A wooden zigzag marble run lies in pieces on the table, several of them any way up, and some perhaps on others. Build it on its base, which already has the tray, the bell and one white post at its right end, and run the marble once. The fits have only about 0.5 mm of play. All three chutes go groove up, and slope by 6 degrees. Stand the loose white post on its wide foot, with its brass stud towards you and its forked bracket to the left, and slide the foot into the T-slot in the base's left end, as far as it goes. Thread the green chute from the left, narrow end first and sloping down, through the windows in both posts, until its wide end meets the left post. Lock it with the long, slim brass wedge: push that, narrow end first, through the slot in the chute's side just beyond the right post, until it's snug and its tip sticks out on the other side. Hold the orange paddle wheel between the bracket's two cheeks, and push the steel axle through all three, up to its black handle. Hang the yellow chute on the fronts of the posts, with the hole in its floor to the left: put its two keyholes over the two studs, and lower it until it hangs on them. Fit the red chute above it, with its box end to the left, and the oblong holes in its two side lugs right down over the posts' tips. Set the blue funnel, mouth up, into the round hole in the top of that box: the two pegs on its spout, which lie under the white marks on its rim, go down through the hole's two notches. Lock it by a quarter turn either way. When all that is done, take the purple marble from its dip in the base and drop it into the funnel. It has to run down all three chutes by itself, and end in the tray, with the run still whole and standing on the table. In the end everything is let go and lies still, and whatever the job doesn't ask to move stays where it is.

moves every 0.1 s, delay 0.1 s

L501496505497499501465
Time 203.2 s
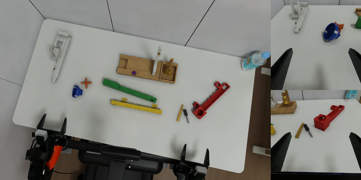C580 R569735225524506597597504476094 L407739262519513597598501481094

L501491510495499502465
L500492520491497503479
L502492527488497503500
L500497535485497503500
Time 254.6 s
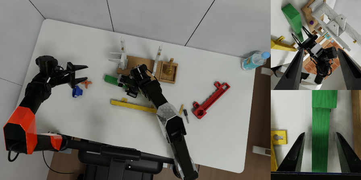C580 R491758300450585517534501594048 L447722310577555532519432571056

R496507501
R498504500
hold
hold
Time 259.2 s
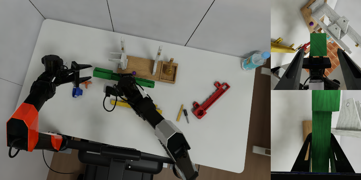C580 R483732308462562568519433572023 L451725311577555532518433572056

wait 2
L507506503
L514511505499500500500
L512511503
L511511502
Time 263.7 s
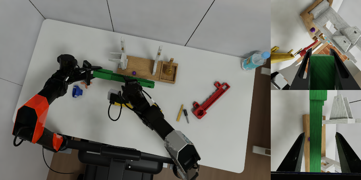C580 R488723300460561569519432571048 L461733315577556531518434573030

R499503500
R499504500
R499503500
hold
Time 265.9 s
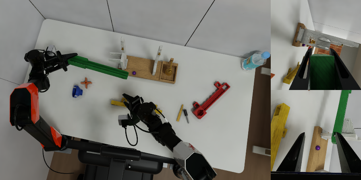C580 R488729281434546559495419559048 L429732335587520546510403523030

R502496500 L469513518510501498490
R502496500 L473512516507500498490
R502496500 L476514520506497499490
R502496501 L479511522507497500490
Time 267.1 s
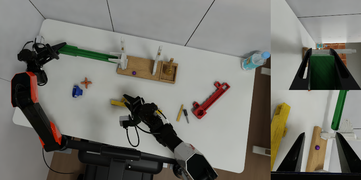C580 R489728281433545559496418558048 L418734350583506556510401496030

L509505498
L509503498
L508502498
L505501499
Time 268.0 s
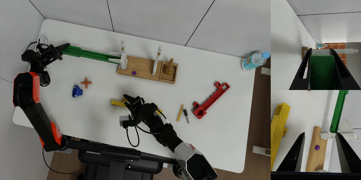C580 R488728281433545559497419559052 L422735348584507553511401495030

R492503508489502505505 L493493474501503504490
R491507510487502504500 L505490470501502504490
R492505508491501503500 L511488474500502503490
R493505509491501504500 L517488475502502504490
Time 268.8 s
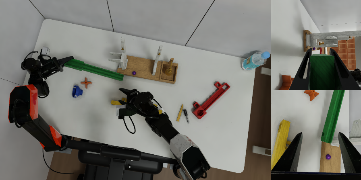C580 R482728286428550548511440579057 L428732329584516551522403494030

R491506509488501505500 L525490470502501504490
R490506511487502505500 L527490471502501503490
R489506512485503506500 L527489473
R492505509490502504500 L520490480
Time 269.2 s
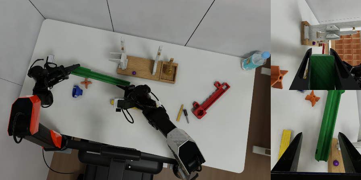C580 R478729290424551540518457589057 L437730319583520552527404494030

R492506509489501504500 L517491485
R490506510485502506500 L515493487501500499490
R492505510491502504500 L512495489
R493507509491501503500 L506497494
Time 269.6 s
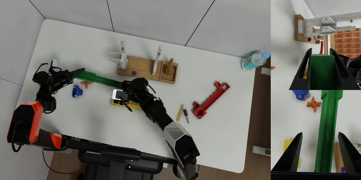C580 R475729293421551534522471593057 L443728314584518552526404492030

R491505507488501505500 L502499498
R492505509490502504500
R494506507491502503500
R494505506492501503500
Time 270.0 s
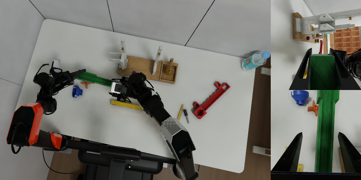C580 R472730295418550529525486596057 L443727314584518551526404491030

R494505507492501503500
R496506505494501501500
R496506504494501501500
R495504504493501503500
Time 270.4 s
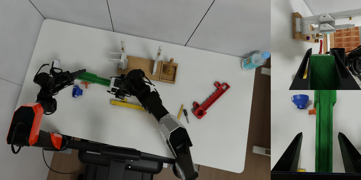C580 R470730297417549525527495596057 L443727313584518551526404492030

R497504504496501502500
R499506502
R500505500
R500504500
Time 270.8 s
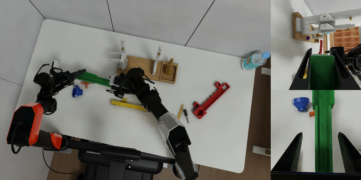C580 R470730298416548525527499596057 L443727313584518551526404492030

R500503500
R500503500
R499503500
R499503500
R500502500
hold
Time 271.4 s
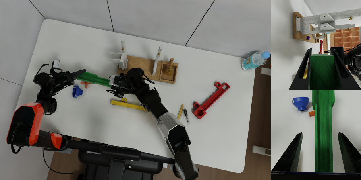C580 R470731298416548524527499596057 L443727313584518551526404492030

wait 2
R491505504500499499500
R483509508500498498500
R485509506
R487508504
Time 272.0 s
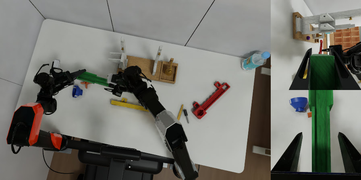C580 R466733300416550523527500596057 L443728313584518551526404492030

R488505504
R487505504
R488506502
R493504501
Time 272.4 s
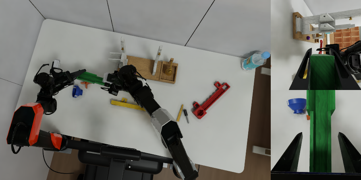C580 R462736302416550523526499597057 L443728313584518551526404492030

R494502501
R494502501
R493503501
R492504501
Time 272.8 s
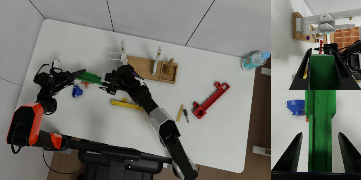C580 R460737303416550523526499597057 L443728313584518551526404492030

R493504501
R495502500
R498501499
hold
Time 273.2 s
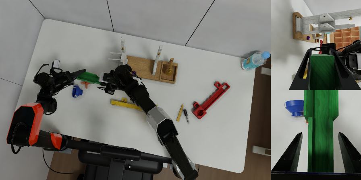C580 R458738303416550523526499597057 L443728313584518551526404492030

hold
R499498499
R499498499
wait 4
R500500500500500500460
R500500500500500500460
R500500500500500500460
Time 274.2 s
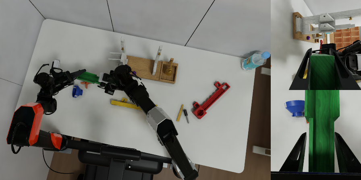C580 R458738303417550523526499597037 L443728313584518551526404492030

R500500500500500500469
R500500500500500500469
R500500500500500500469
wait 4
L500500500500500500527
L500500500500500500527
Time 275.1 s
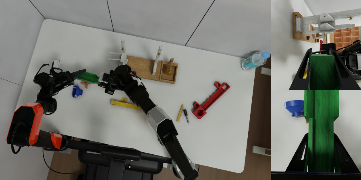C580 R458738303417550523526499597032 L443728313584518551525404492034

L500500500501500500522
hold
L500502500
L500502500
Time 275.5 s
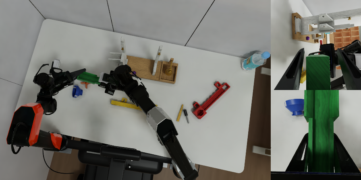C580 R458739303417551523526500597032 L443727313584517551525404491055

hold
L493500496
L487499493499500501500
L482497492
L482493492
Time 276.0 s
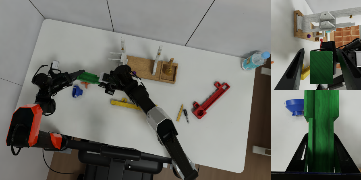C580 R458739303417551523526500597032 L440728311585519550526404492055

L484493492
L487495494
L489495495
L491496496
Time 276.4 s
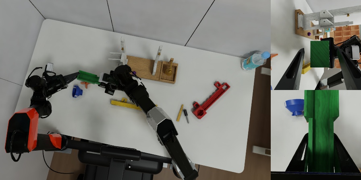C580 R458739303417551523526500597032 L435726309584518551526404492055

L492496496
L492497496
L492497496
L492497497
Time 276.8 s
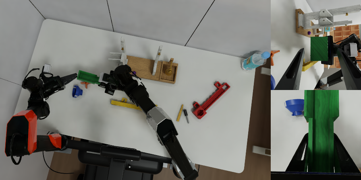C580 R458739303417551523526500597032 L433726307584518551526404492055

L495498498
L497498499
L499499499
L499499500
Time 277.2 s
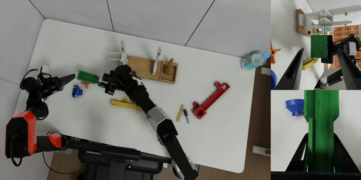C580 R458739303417551523526500597032 L432725307584518551526404492055

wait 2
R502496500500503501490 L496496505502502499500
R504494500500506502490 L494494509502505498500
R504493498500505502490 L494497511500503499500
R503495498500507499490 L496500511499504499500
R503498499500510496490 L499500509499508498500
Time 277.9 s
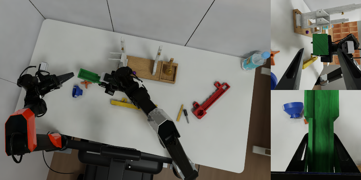C580 R460737304419550531536500593032 L431723308588516545523404488055

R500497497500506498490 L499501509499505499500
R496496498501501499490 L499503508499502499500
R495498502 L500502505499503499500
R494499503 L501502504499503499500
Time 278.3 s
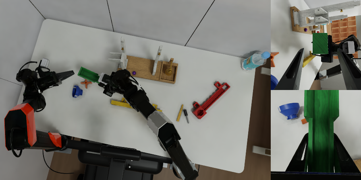C580 R459735304422551536541498591032 L431723310591514539521403486055

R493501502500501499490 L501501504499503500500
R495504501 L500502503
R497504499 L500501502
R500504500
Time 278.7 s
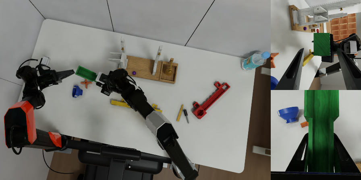C580 R457735304423551537541497591032 L431723311592515537521403486055

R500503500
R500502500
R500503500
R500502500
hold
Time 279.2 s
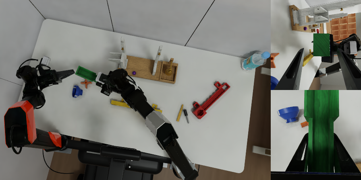C580 R457735304423552537541497591032 L431723311592515537521403487055

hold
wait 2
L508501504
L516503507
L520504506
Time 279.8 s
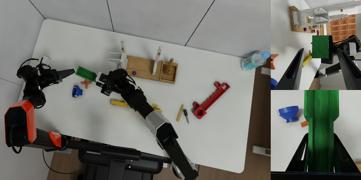C580 R457736304423552537541497591032 L433723313591514538521403486055

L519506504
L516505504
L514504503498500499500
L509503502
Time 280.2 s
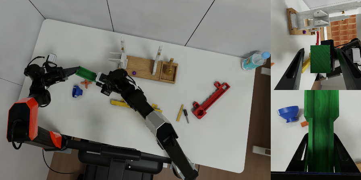C580 R457736304423552537541497591032 L439724315591514538520403487055

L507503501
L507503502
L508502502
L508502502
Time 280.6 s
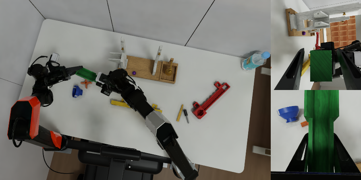C580 R457736304423552537541497591032 L441724316592514538520403487055

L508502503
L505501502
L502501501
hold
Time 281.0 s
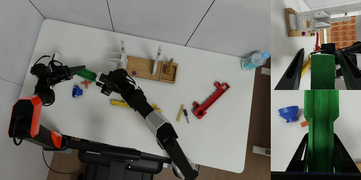C580 R457736304423552537541497591032 L443725316592515537520403488055

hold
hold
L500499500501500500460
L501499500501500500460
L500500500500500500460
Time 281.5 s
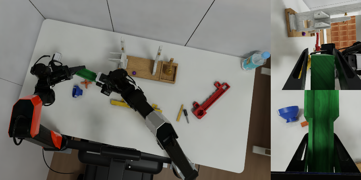C580 R457736304423552537541497591032 L443725317592514537520403487030

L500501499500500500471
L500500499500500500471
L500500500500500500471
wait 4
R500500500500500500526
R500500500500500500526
